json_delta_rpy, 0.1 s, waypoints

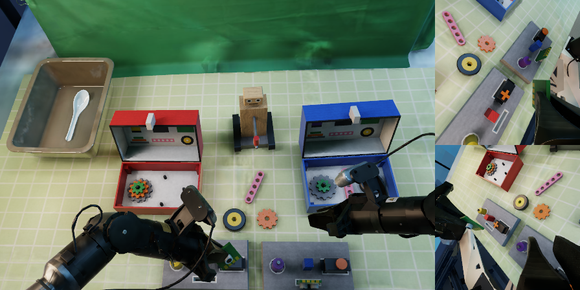R 226 -117 168, 18 71 -68, 51 -66 -55, 27. L 157 67 161, 5 -65 -76, -76 -52 39, 4. Camera -2 5 851, 49 10 -87, 5 -100 -8

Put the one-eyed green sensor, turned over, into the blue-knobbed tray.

{"right": {"position": {"x": 14.8, "y": 19.4, "z": 43.8}, "rotation": {"roll": 9.7, "pitch": 10.4, "yaw": -12.6}, "grip": 0.24}, "left": {"position": {"x": 23.2, "y": -17.3, "z": 30.9}, "rotation": {"roll": -7.4, "pitch": 12.0, "yaw": 15.0}, "grip": 0.00}}
